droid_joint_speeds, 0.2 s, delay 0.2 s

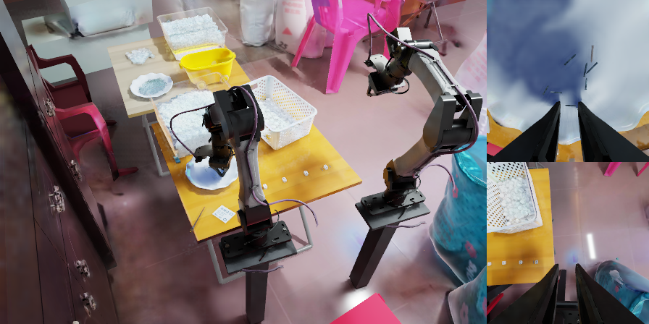R joints -12 68 72 -65 -7 -12, 274 -268 259, 48 2 -87, 3 -100 -1, 23. L joints 2 109 62 -43 0 -58, 313 243 16, -1 0 -100, 87 -49 -1, 24. Camera -559 448 991, 66 -21 -72, -31 -95 -1

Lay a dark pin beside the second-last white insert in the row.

[0.00, 0.00, 0.00, 0.00, 0.00, 0.00, 0.74, 0.01, -0.21, 0.18, -0.15, 0.01, 0.03, 0.85]
